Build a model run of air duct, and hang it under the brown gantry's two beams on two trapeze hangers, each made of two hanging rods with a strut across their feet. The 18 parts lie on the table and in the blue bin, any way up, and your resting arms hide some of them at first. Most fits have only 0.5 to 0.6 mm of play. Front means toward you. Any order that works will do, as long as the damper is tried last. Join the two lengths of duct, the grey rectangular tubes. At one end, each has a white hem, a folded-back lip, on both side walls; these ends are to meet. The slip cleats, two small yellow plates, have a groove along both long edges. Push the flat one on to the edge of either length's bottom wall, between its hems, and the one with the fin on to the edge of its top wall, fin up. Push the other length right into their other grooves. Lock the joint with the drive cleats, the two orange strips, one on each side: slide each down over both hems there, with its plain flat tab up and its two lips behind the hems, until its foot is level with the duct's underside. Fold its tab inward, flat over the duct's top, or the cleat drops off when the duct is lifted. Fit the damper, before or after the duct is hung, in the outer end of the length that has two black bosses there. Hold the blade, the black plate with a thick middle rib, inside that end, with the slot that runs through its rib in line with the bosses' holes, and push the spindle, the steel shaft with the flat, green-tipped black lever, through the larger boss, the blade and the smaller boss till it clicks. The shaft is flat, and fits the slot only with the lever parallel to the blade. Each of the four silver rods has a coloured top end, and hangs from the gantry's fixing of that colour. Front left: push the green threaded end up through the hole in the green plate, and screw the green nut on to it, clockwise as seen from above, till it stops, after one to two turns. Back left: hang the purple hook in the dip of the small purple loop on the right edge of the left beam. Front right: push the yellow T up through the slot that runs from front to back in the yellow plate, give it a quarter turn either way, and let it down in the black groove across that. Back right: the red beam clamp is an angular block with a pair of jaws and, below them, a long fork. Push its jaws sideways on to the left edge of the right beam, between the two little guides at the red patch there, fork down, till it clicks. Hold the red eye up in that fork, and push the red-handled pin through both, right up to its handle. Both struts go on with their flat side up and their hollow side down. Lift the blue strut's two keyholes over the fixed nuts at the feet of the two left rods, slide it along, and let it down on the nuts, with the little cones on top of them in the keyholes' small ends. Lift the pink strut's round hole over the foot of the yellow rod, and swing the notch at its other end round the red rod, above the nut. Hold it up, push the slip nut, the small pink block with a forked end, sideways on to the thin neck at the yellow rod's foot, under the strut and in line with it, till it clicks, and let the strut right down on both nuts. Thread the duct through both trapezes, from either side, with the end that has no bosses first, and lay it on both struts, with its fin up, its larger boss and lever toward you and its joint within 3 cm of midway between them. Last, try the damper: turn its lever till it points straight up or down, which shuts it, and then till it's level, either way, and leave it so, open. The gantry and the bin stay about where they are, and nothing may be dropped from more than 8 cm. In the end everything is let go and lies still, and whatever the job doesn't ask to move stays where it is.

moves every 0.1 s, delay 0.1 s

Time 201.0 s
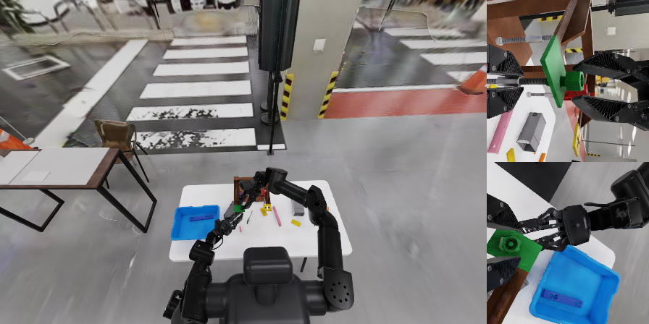C549 R489775392448580470449499586033e576705347 L491796393568513572572500431013e427772264

R499500499500500501466
R500500499500500500466
R500500499500500500476
R500500499500500500477
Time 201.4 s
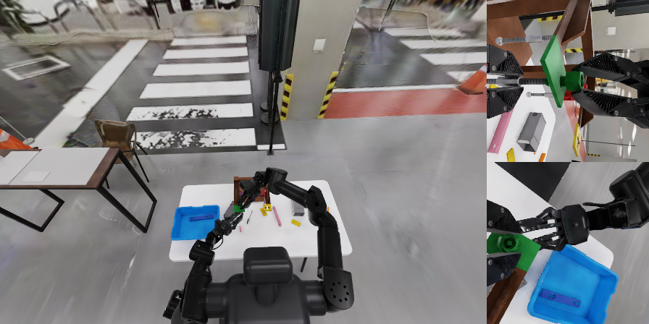C549 R489775392448580470449499586023e576705347 L491796393568513572572500431013e427772264

R500501499500500500477
R500501499499500500477
hold
hold
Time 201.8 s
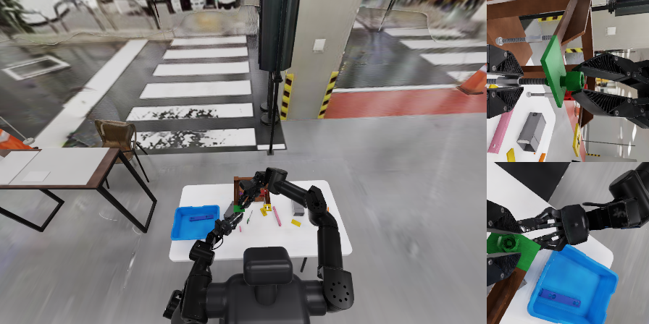C549 R489775392448580470449499586023e576705347 L491796393568513572572500431013e427772264

hold
hold
R500500500500504500490
R500500500500508500490
R500499500500513500490
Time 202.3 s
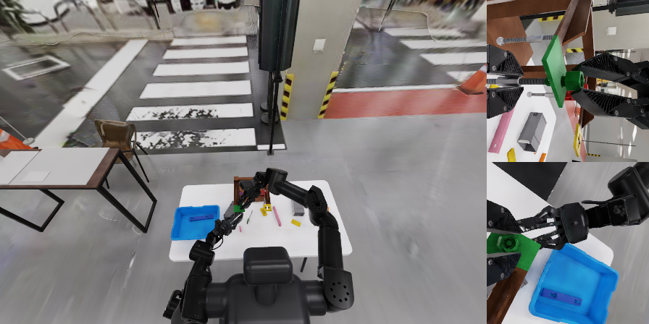C549 R489775392446579472453500588023e578705346 L491796393568514572572500431013e427772264

R500499500500517500490
R500499500501518500490
R500499500501518500490
R500499500501518500490
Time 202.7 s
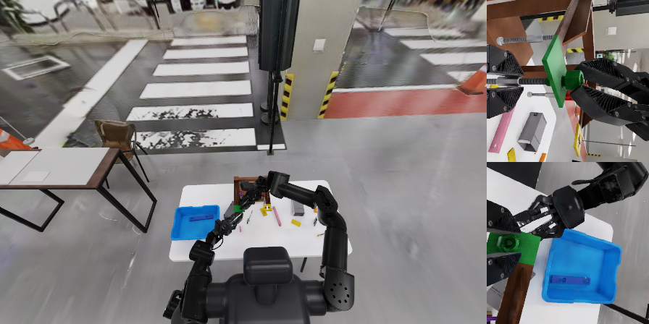C549 R489775392441579485476500597023e586702345 L491796393568514572572500431013e427772264

R499499500501518500490
R500499500501519500490e513508496
R500499500500519500490e511511496
R500499500500518500490
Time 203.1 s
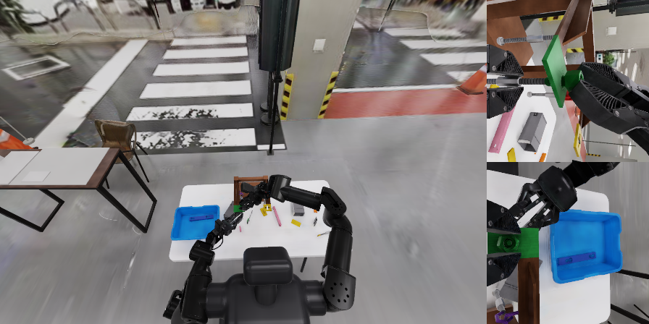C549 R489775393439579505507500600023e593703344 L491796393568514572572500431013e427772264

R500499500500518500490
R500499501500519500490
R500499501500519500490
R500499501501518500490
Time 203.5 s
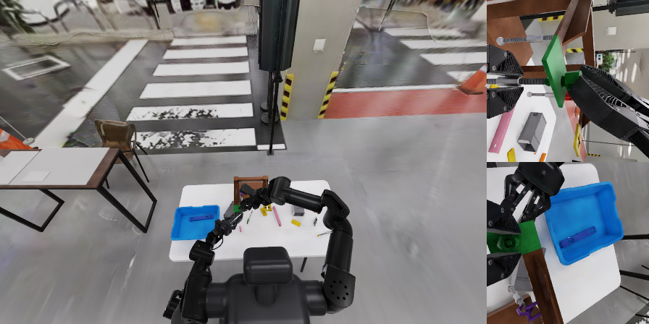C549 R489775393444580521535500594023e594708343 L491796393568514572572500431013e427772264

R500499501501518501490
R500499501500518501490e498522498
R500499501500519500490e496522498
R500500501500519500490
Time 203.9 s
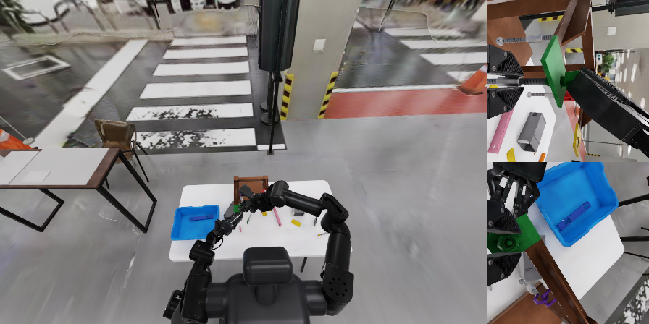C549 R489775393450580534556499583023e594714342 L491796393568513572572500431013e427772264

R500500501500518501490
R500500501500519501490
R500500501500519500490
R500500501501519500490
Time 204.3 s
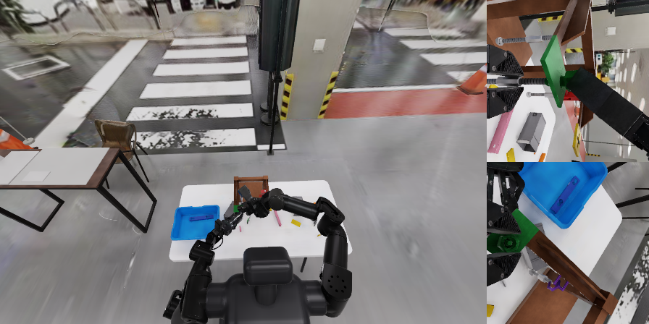C549 R490775393463580548579500562023e591722341 L491796393568513572572500431013e427772264

R500500501501519500490
R500500501500519501490
R500500501500519501490
R500500501500519500490
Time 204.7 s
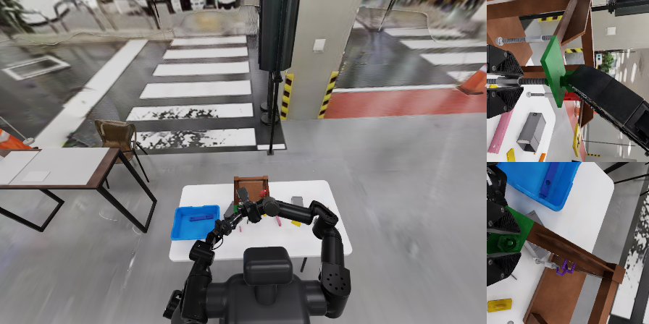C549 R490775393477579557593499538023e586728340 L491796393568513572572500431013e427772264

R500500501500519500490
R500500501500519501490
R500500501500519501490e484492506
R500500501500515500490e489474512
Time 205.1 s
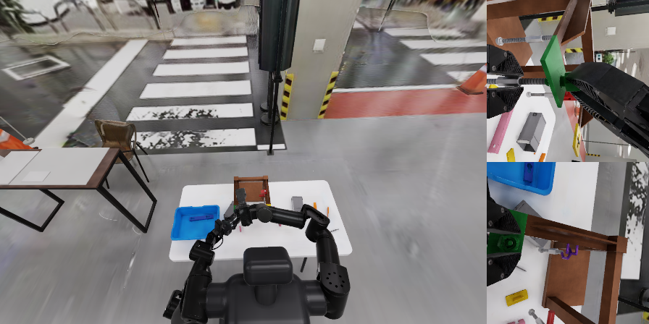C549 R490775393493580560600501510023e579730341 L491796393568513572572500431013e427772264

R501500501501510499490
R500499501501504499490
R500499501e498491503
hold
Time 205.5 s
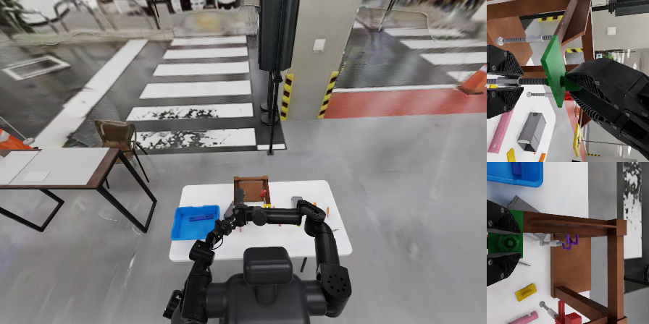C549 R490775393499579561600500502023e576724343 L491796393568513572572500431013e427772264

hold
hold
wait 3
R500499501500500500514
R500499501500500500511
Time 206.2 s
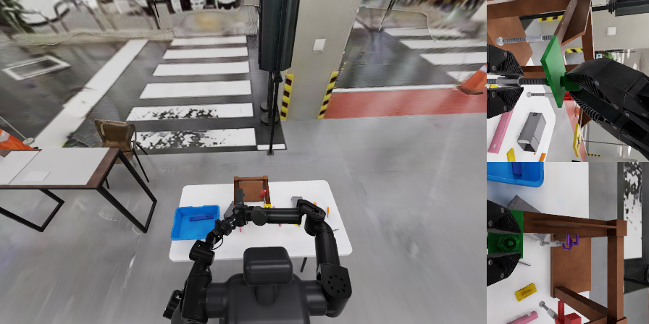C549 R490775393499579561600500502024e576723344 L491796393568513572572500431013e427772264

R500500501500500500509
hold
hold
hold
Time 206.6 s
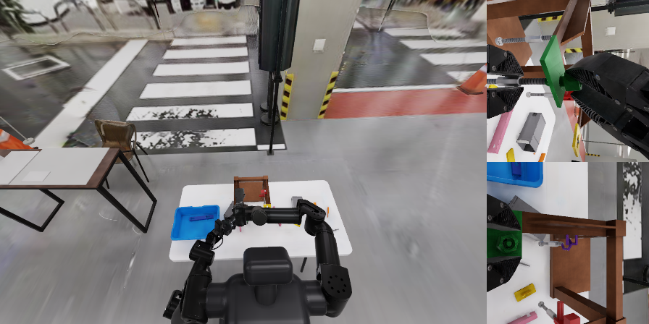C549 R490775394499579561600500502033e577722344 L491796393568513572572501431013e427772264

hold
R500500500500498500500
R500500500500495500500
R501499500500490500500e514481503
R500499500500485500500e518476503
R502498502502482499500
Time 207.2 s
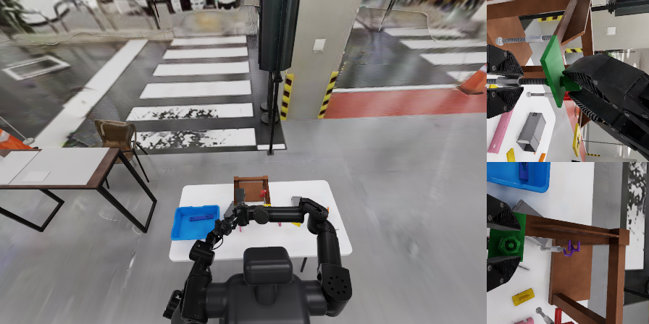C549 R490775393490580560599500516033e581718344 L491796393568513572572500431013e427772264

R501499500501482499500
R501499499500482499500
R501498500500481500500
R502499501501481500500
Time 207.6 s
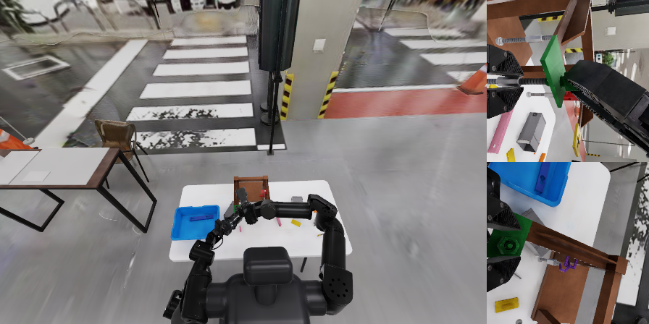C549 R489775393476580556592500539033e587713344 L491796393568513572572500431013e427772264

R503500502501482499500
R502500502500483499500
R502499503500483499500
R502499502501482500500
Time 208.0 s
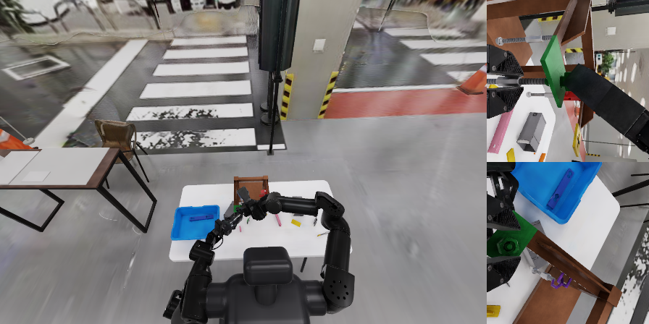C549 R489775393462579548578500562033e592707344 L491796393568513572572500431013e427772264

R503499502501482500500
R503500501500482499500
R503500502500482499500
R503500502500483499500
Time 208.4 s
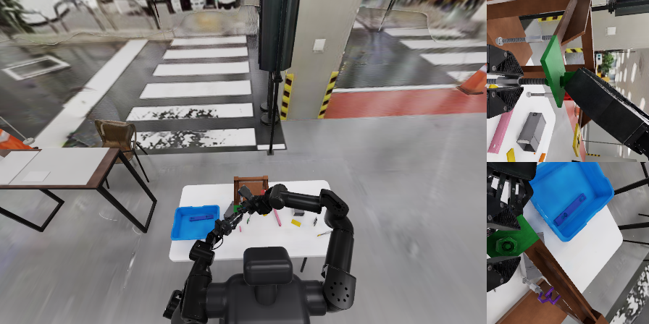C549 R488775393449579534555500583033e594703343 L491796393568513572572500431013e427772264

R503501501500483499500
R502500501500482499500e501498500
R502501500500482499500e500499500
R500500500500483500500
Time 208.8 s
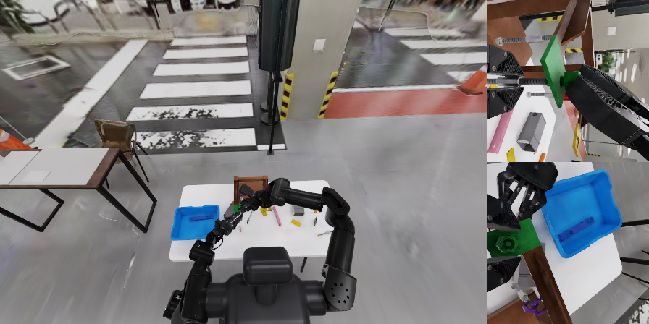C549 R489775393443579520532499595033e594700343 L491796393568513572572500431013e427772264

R501501500500482500500
R502500501500482500500
R502501501500482499500
R502501500500482499500
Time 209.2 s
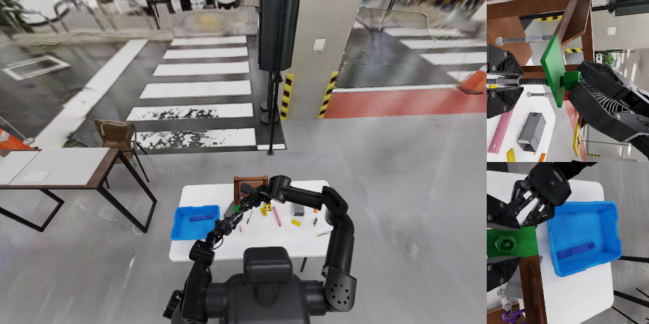C549 R489775392439579505508500600033e592699344 L491796393568513572572500431013e427772264

R502501501500483500500
R502502502500483500500
R502502501500482499500
R501502500500482499500
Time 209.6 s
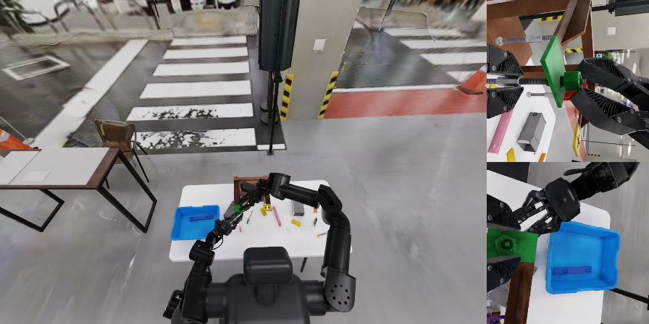C549 R489775391441579487478499597033e587700345 L491796393568513572572500431013e427772264

R502502502500483500500
R502503502500484500500e482515503
R502503502500485499500
R499501500500489500500
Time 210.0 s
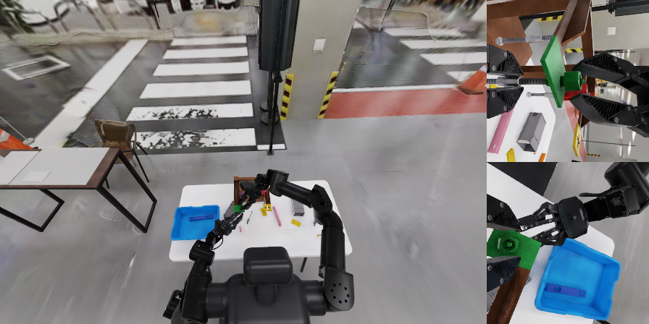C549 R489775391446580472454500589033e580703346 L491796393568513572572500431013e427772264

R500501502500493500500
R501501501500496500500
hold
R501500500500500500467
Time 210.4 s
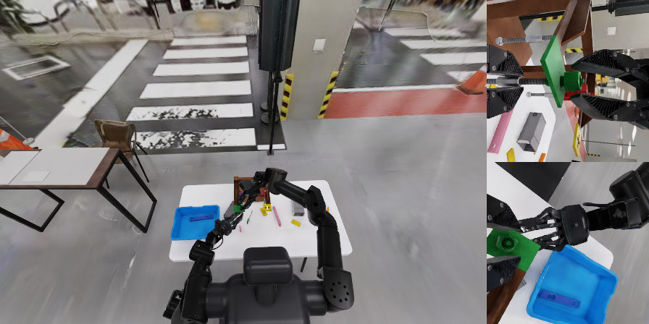C549 R489775392448580470448499586033e576705347 L491796393568513572572500431013e427772264

R501501499500500500467
R501501499500500500477
R501501499500500500477
R500501499499500500477
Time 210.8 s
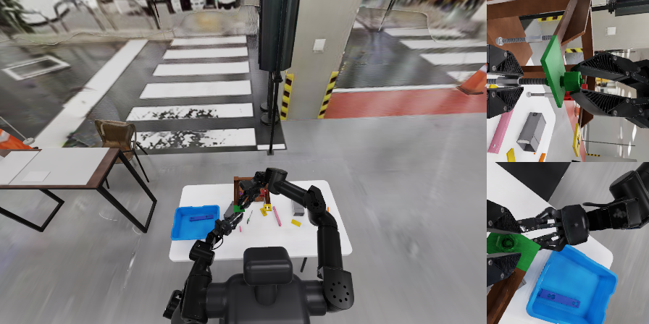C549 R489775392447580470448499586024e576705347 L491796393568513572572500431013e427772264

R500501500
hold
hold
hold
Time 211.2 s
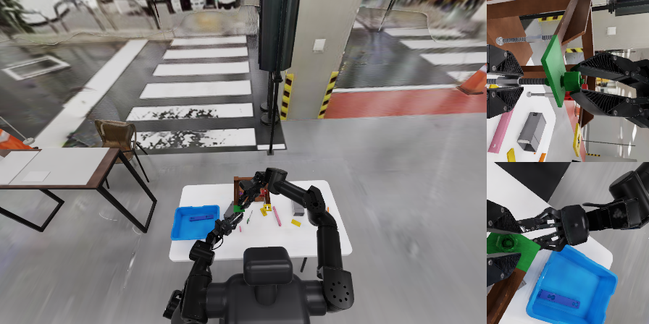C549 R489775392448579469448499586024e577705347 L491796393568513572572500431013e427772264

R500500500500503500490
R500500500500506500490
R500499500500510500490
R500499500500514499490
R500499500501515499490
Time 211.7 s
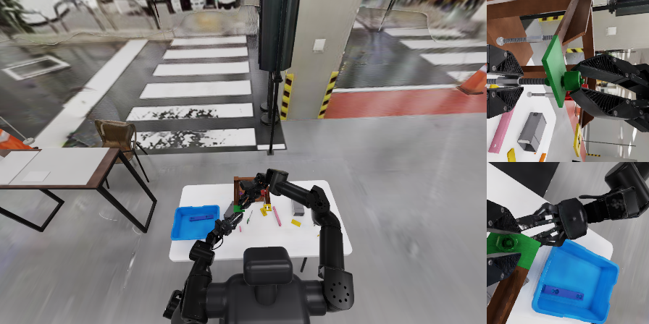C549 R489775392444579477462500592024e581703346 L491796393568514572572500431013e427772264

R500499499501514500490
R500499500500514500490
R500499500500514500490
R500499500500515500490e514504496
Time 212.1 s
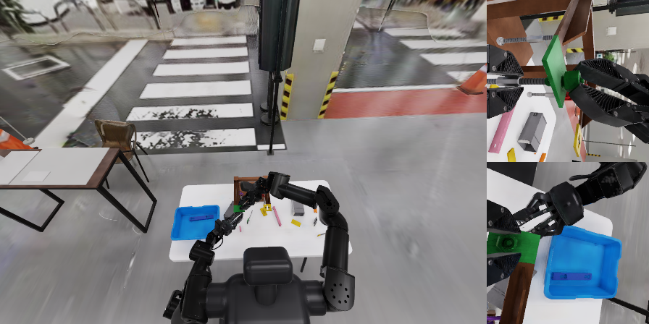C549 R489775392440579489482500598024e588702345 L491796393568514572572500431013e427772264

R500499500500515500490e513506496
R500499500500515500490
R500499500501514500490
R500499500501514500490
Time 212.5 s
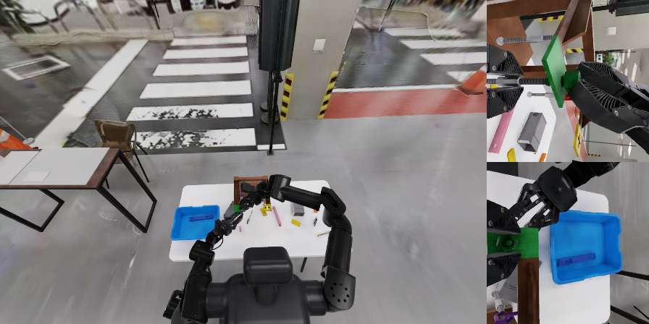C549 R489775393439579503505499600024e592703344 L491796393568514572572500431013e427772264

R500499500500515500490
R500499500500515500490
R500499500500514500490
R500499500500514500490
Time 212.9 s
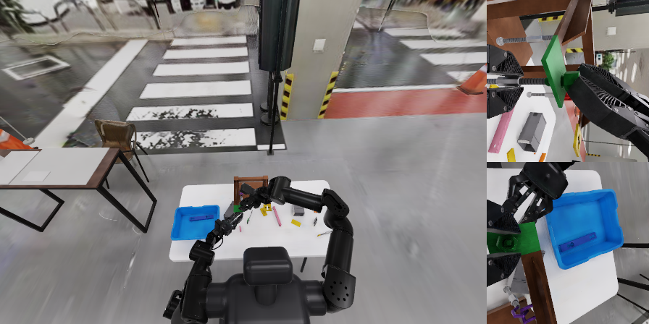C549 R489775393441580515524499597024e594705343 L491796393568513572572500431013e427772264

R500499500500514500490
R500499500500515500490
R500500500500515501490e499518498
R500500500500514501490e498519498
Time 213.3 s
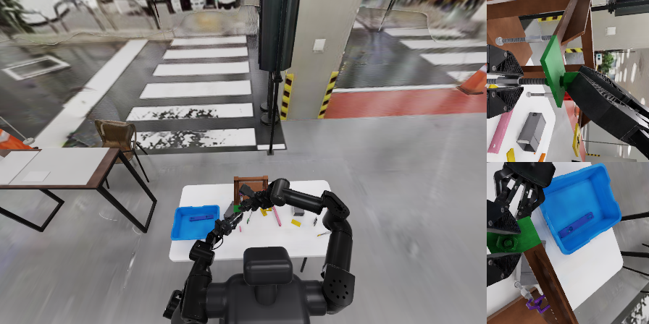C549 R489775393446579528545499590024e594709343 L491796393568513572572500431013e427772264

R500500500500514500490
R500500500500515500490
R500500500500515500490
R500500500500514500490
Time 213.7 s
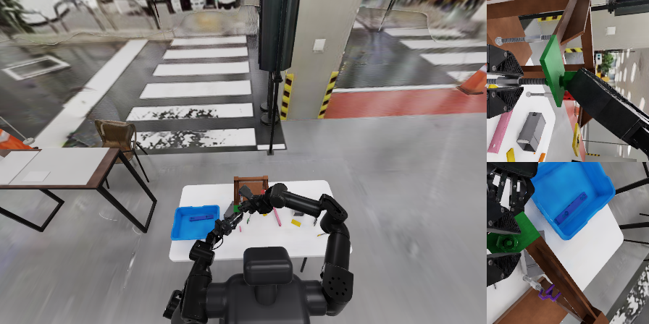C549 R490775393454579540565499576024e593716342 L491796393569513572572500431013e427772264

R500500500500514500490
R499500501500515500490
R499500501500515500490
R500500500500515501490
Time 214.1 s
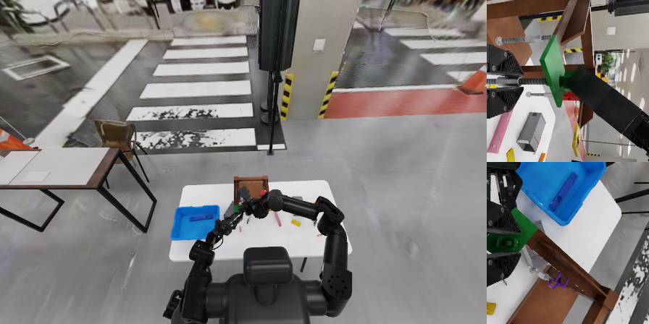C549 R490775394464579549580499560024e591720342 L491796393568513572572501431013e427772264

R500500500500515501490
R500500500500515500490
R500500500500515500490
R500500500500515501490
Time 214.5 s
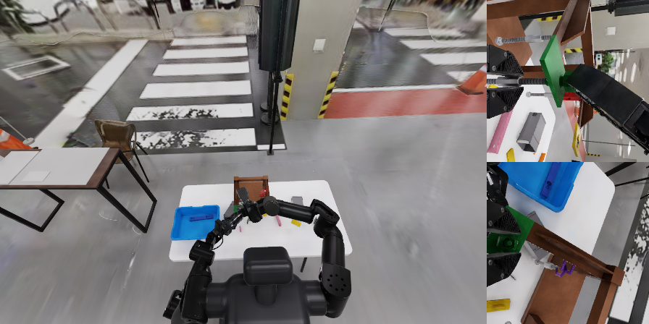C549 R490775394476579556591499541024e587725341 L491796393568513572572501431013e427772264

R500500500500515501490
R500500500499515500490
R500500500499515500490
R500500501500515500490e486496504
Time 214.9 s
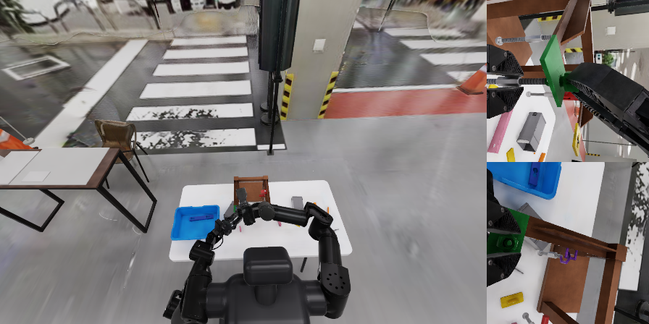C549 R490775393486579559597499523024e582729341 L491796393569513572572500431013e427772264

R500500501500515500490e486492505
R500500501501511500490
R500500501500508500490
R500500500500504500490e496482507
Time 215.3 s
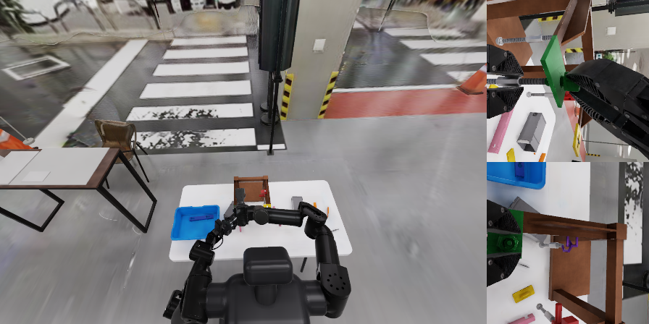C549 R490775393497580561600500504024e578727342 L491796393568513572572500431013e427772264

Re498488504
hold
hold
hold
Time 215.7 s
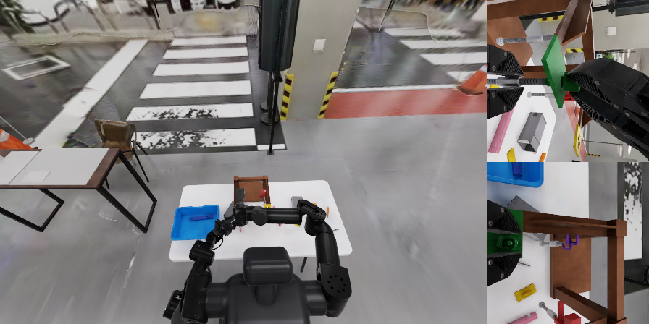C549 R490775393499579561600500502024e577723343 L491796393568514572572500431013e427772264

R500499501500500500514
R500499501500500500511
R500499501500500500509
hold
hold
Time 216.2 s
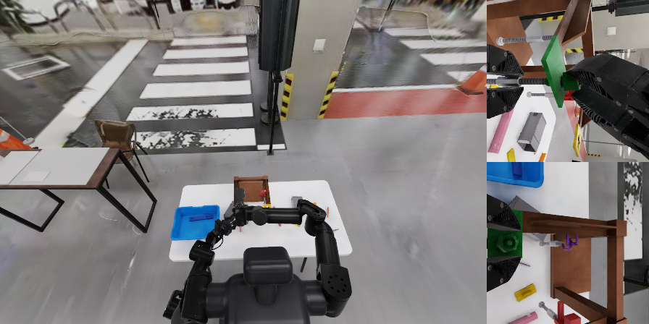C549 R490775393499579561600500502033e577723344 L491796393568513572572500431013e427772264

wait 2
R500500500500497500500
R499500500500494500500
R500500500500489500500
R499500499500485500500e517476503
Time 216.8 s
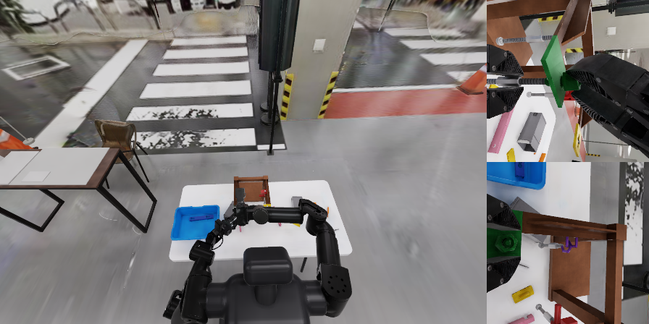C549 R490775394493580560599500512033e580720344 L491796393568513572572500431013e427772264

R501499500501483499500e519472503
R502497501502481498500
R502500500501481499500
R502499500501481500500
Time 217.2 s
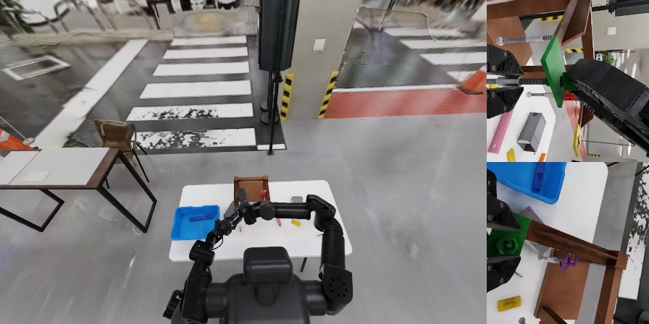C549 R489775393479579557594500534033e586713344 L491796393568513572572500431013e427772264

R501499500500481499500
R501499501500481499500
R502499503501482500500
R503500502501482499500
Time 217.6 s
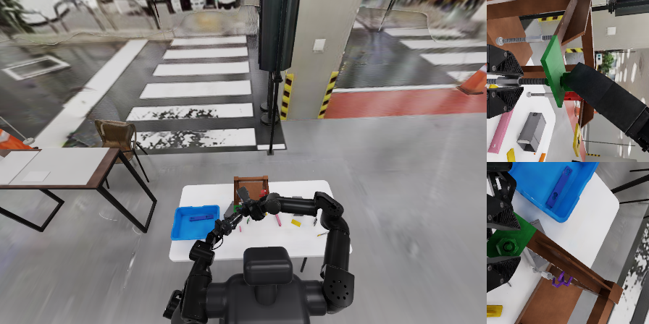C549 R489775393462579548578500562033e592707344 L491796393568513572572500431013e427772264

R503500501500481499500
R502499502500482500500
R502499503501482500500e504496499
R502500501501482499500e502497499
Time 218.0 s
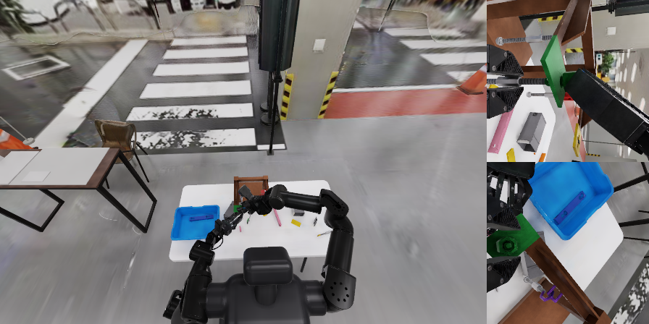C549 R489775393451579537560500580033e594703343 L491796393568513572572500431013e427772264

R501499501500482500500
R501499501500482500500
R502500502500483499500
R502501501500483499500
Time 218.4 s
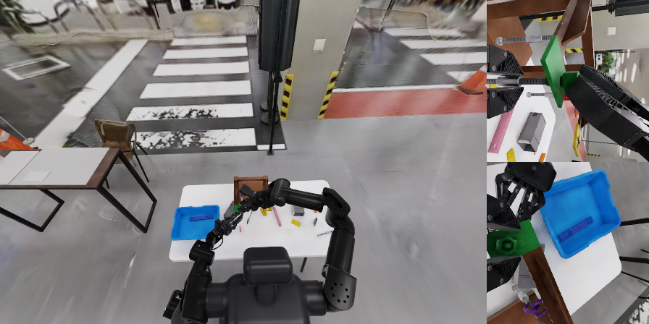C549 R489775392443580520533500594033e594701343 L491796393568513572572500431013e427772264

R500500502501488500500
R501501502501492500500
R500501500500496500500
hold
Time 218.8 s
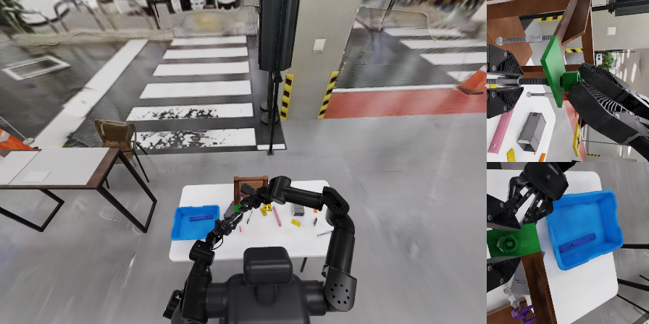C549 R489775393441579513521500598033e594699343 L491796393568513572572500431013e427772264

R499500500500500500466
R499500500500500500466
R499500500500500500476
R499500500501500500477
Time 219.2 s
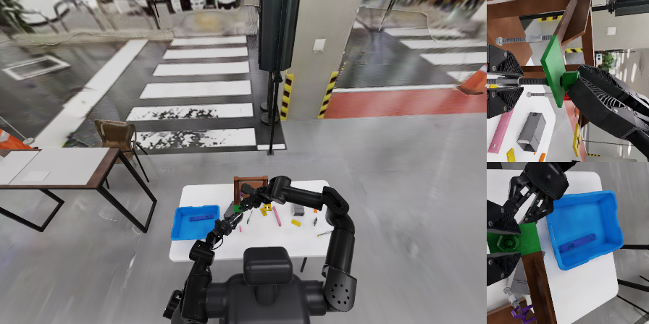C549 R489775393441579513521500598023e594699343 L491796393568513572572500431013e427772264

R499500500501500500477
R499500500500500500477
hold
hold
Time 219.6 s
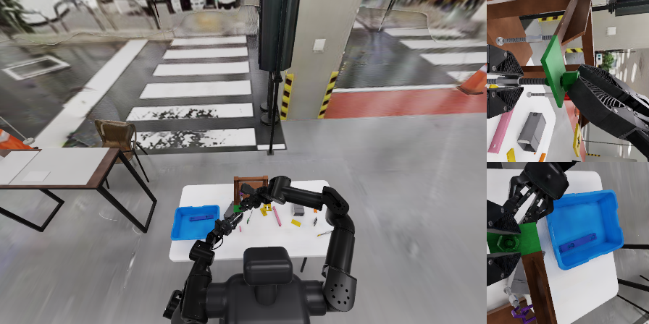C549 R489775393441580513521500598023e594699343 L491796393568513572572500431013e427772264

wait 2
R499500500500503500490
R499500500500506500490
R500499500501510500490
R500499500501514500490
R500499500500515501490
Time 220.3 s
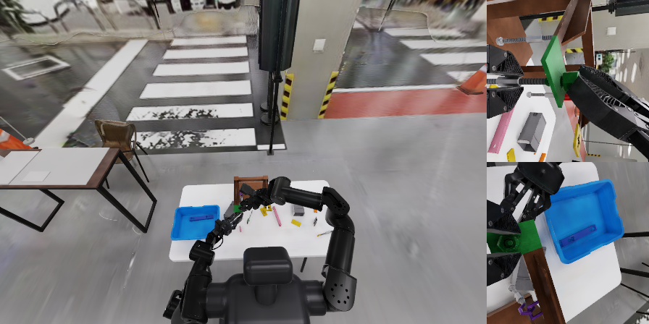C549 R489775393443580520532499595023e594700343 L491796393568513572572500431013e427772264

R500499500500515501490
R500499500500515500490
R499499500500514500490
R499500500500514500490
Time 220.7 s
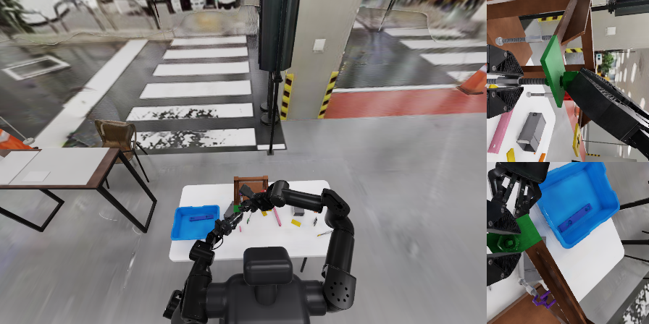C549 R490775393449580532553499585023e595704343 L491796393568513572572500431013e427772264

R500500500501515501490e499516499
R500500500501515501490e498517499
R500500500500515501490
R500500501500515500490
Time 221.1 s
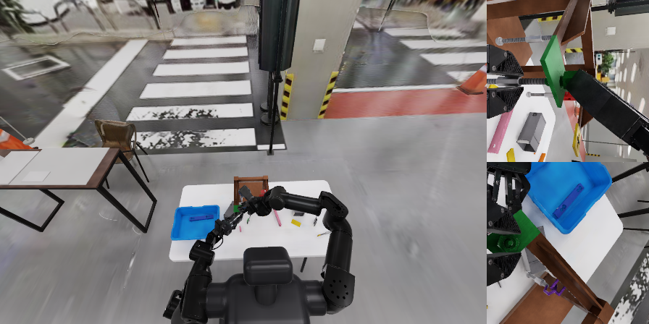C549 R490775393458579544572499570023e593709343 L491796393568513572572500431013e427772264

R499500501500515500490
R500500501500515500490
R500500501500515501490
R500499501500515501490
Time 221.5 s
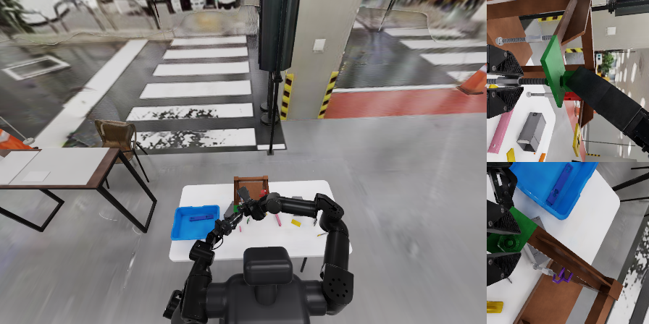C549 R490775393469580552585499552023e590714343 L491796393568513572572500431013e427772264

R500499501500516501490
R500499501500516500490e488516500
R500500501500515500490
R500500501500515501490
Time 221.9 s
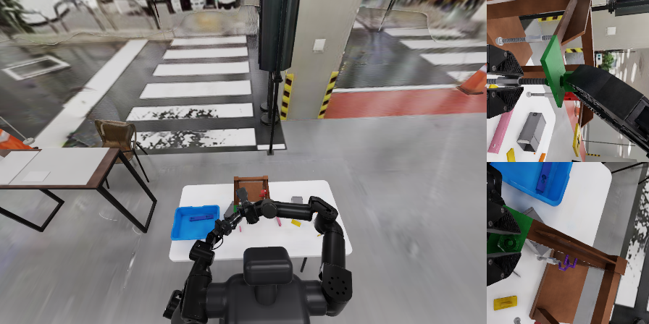C549 R490775393480580557594499535023e586718343 L491796393568513572572500431013e427772264

R500500501500516501490
R500500501500516500490e485500503
R500500501500515500490e484495504
R501499501501511500490
